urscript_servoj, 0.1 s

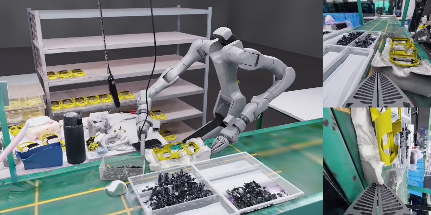R joints -21 -4 -61 -48 -54 31 21, 602 263 17, 29 78 -55, 19 52 83, 0. L joints 147 -4 -24 -146 -21 11 -4, 266 408 37, 84 20 -50, 23 -97 -1, 0. Camera 1021 1680 814, -33 -88 -34, -94 35 0
servoj([-0.3675, -0.0617, -1.0568, -0.8410, -0.9354, 0.5468, 0.3588]) # right
rq_move(255) # right
servoj([2.5682, -0.0667, -0.4168, -2.5399, -0.3750, 0.1892, -0.0651]) # left
rq_move(255) # left

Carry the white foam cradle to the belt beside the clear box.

servoj([-0.3671, -0.0502, -1.0702, -0.8221, -0.9441, 0.5680, 0.3306]) # right
servoj([2.5556, -0.0592, -0.4085, -2.5231, -0.3708, 0.1698, -0.0748]) # left
